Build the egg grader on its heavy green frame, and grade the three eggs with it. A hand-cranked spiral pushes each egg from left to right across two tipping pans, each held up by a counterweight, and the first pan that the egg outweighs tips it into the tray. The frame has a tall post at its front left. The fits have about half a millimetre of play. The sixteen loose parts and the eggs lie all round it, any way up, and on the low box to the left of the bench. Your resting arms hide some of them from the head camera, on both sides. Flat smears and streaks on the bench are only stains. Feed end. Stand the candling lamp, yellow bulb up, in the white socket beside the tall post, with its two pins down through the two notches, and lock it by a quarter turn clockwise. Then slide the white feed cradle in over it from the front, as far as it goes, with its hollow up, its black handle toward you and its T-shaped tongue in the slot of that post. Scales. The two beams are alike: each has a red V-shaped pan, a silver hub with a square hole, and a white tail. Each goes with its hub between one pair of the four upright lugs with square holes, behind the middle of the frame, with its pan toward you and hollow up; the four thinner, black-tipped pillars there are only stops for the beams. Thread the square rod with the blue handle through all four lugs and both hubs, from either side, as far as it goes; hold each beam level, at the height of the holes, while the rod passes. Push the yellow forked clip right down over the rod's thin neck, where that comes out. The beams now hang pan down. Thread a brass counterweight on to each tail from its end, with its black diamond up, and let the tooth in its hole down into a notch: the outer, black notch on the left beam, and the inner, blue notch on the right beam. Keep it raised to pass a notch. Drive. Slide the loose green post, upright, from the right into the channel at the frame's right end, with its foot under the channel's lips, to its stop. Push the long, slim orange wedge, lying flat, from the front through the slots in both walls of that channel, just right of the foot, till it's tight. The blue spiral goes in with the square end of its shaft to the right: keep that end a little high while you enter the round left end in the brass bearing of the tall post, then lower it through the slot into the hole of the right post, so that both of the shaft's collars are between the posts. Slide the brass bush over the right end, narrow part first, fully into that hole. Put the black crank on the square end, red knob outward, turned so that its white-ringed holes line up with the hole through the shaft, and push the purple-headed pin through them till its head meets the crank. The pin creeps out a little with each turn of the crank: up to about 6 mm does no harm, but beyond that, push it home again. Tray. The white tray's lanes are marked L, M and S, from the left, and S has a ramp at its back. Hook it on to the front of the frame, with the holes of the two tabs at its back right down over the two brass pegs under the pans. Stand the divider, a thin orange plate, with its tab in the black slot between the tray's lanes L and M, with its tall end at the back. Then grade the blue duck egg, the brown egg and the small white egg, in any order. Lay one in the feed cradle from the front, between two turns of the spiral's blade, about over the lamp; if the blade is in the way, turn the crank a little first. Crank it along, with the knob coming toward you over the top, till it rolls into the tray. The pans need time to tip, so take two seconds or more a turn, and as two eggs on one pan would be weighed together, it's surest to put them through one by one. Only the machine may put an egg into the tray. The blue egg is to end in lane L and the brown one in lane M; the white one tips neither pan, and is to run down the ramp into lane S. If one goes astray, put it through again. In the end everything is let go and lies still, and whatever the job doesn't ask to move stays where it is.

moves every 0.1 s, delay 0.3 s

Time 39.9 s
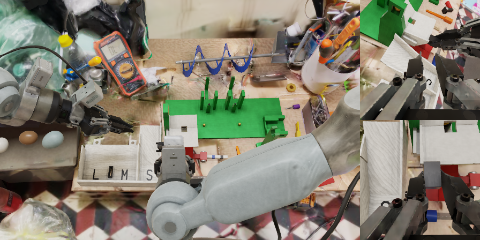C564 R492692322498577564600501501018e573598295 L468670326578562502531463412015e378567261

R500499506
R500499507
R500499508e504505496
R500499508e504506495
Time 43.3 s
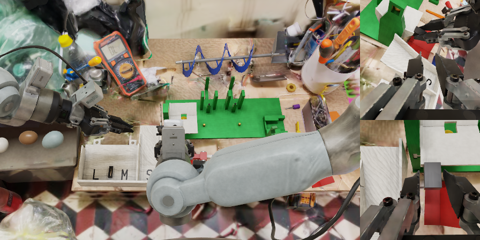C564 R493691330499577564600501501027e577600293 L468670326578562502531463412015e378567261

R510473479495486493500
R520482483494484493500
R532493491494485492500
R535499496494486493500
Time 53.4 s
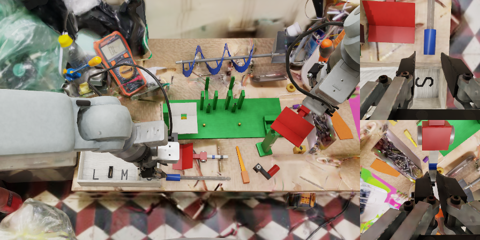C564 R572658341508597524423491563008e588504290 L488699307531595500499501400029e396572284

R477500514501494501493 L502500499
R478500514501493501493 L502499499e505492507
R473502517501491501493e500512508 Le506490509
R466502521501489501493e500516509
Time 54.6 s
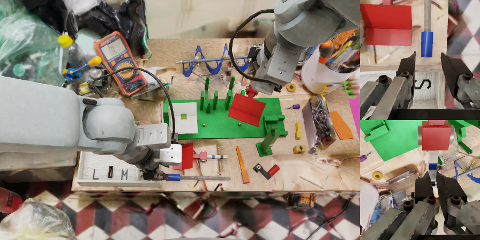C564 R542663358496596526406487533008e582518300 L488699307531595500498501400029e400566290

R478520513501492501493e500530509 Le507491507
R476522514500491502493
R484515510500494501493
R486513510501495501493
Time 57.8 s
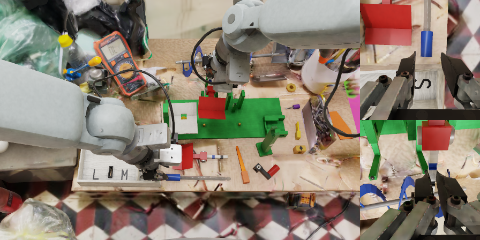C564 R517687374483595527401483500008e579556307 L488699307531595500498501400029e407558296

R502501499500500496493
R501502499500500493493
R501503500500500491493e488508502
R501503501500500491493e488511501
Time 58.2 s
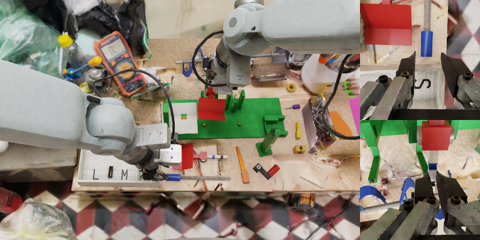C564 R517688374484595527401484500008e580559307 L488699307531595500498501400029e407558296

R501503501500500492493
R500504501500500492493
R500506500500500495493
R500508500e501515498
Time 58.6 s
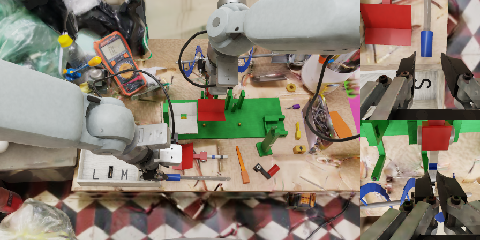C564 R517689374495596527400495500008e576560308 L488699307531595500498501400029e407558296

R500506499e507515497
R500506498
R500506500
R500505500
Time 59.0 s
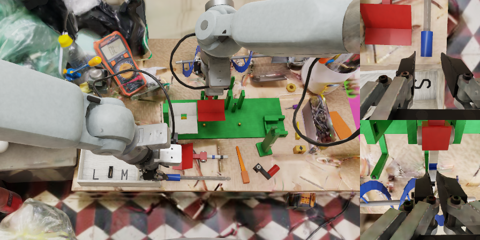C564 R517691374500596527400501499008e573564308 L488699307531595500498501400029e407558296

R500503499e502505499
Re503504499
hold
hold
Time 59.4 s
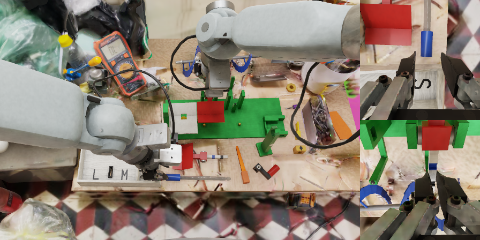C564 R517692374500596527400501499008e573566307 L488699307531595500498501400029e407558296

hold
L501509500
L502516500501500499500
L501514500
L500512501
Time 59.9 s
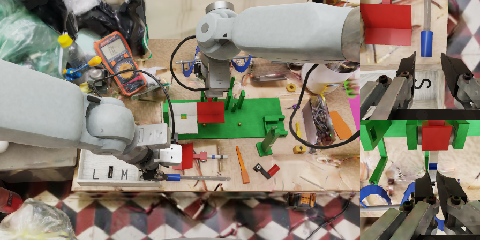C564 R517693374500596527400500500008e574567307 L488700307531595500498501400029e407559296

L501511502502500500500
L501511501
L501507500
L501507502
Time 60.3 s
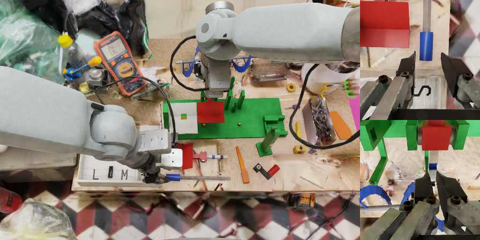C564 R517693374500596527400500500008e574567307 L489705307532595502498503400029e408563297

L501507502
L501508502
L501508502
L501505502500500500494
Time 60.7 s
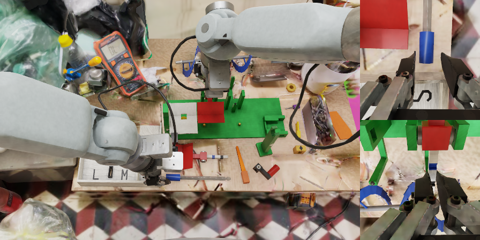C564 R517693374500596527400500500008e574567307 L489708306532595502498503400029e410565297

L500502502500500500494
L500500502500500500488
L500500501500500500488
L501500502500500500488
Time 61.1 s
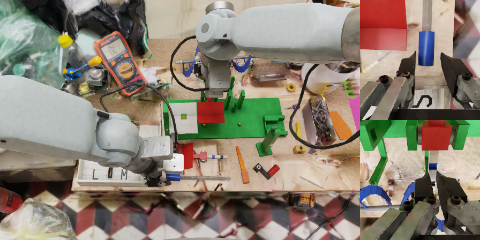C564 R517693374500596527400500500008e574567307 L489710306532595502498503400025e410567297

L501500502500500500490
L500500502501500500494
L500500501501500500494
L500500501500500500494
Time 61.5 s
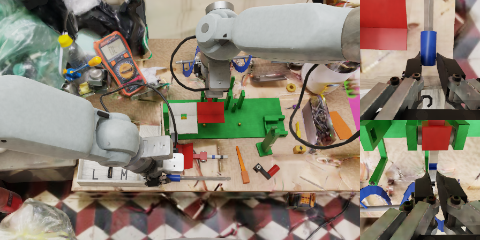C564 R517693374500596527400500500008e574567307 L489710306532595502498503400018e410567297

L501500499500500500504
hold
hold
hold
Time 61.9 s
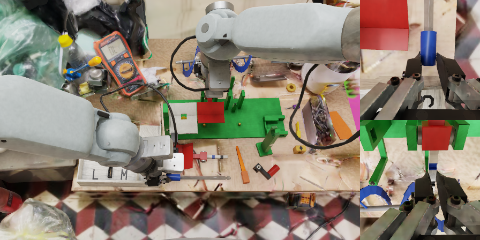C564 R517693374500596527400500500008e574567307 L489710307532595503498503400018e410567297

hold
L500486500
L500472500502500500500
L502455502507500500500
L503446500510500499500
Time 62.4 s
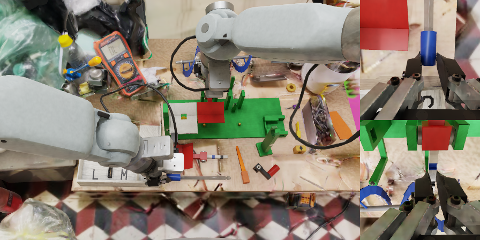C564 R517693374500596527400500500008e574567307 L489709306531595503498503400018e409565296

L505439497512500498500
L504438497513500499500
L500441503514501498500
L496443513515501498500e481465481
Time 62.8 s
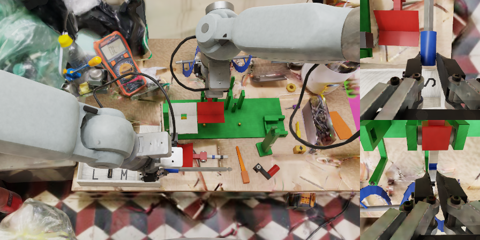C564 R517693374500596527400500500008e574567307 L488689309531594516500517402018e401554292

L486467522513500499500e490471488
L483487525510500500500
L476498529508499501500
L484498524506499500500
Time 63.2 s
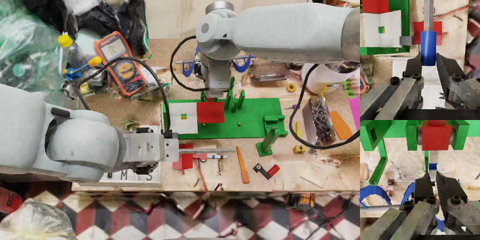C564 R517693374500596527400500500008e574567307 L487668314533588535500537407018e393544285

L483500525506499500500
L481500528507500500500e500493498
L476500535509499500500e499493498
L483500526507499501500
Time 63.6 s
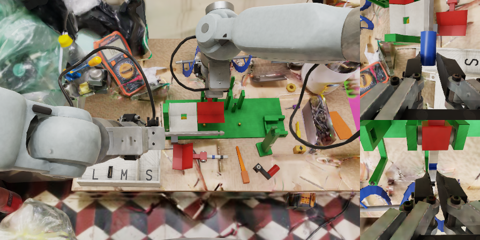C564 R517693374500596527400500500008e574567307 L480668323533584543500545411018e391541282

L482503524506499501500
L481504528507500500500
L475506533508499500500
L481505524506499500500
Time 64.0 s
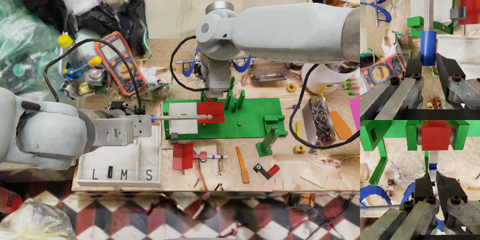C564 R517693374500596527400500500008e574567307 L474667333533579551500554416018e390540281

L482506523506499501500
L481507527507499500500
L479508529507499500500
L482514529507499501500
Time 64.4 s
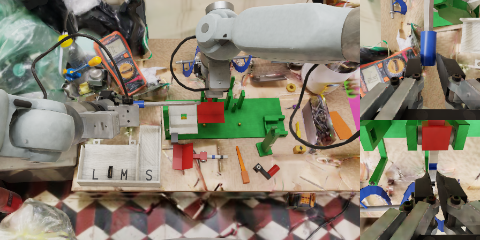C564 R517693374500596527400500500008e574567307 L467669344533574559501562422018e390542281

L485519530507499501500
L492514520504500500500e503517504
L500516514e505518505
L509522511
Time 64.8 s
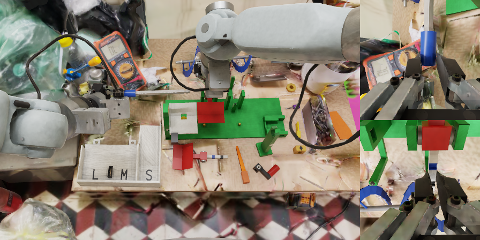C564 R517693374500596527400500500008e574567307 L461673353533568565502569427018e391546283

L507516507
L505514507
L506515508
L506513505
